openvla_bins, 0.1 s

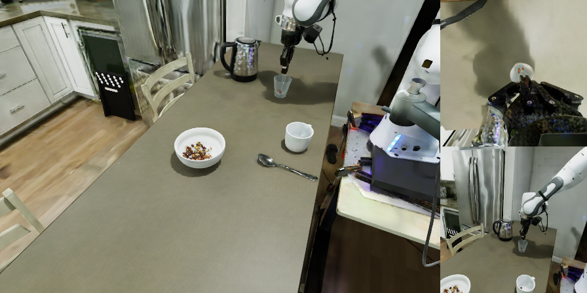R 273 -323 1104, 1 74 67, -45 60 -66, 10. Camera 620, 0 -74 -67

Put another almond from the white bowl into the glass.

128 128 128 128 128 128 0
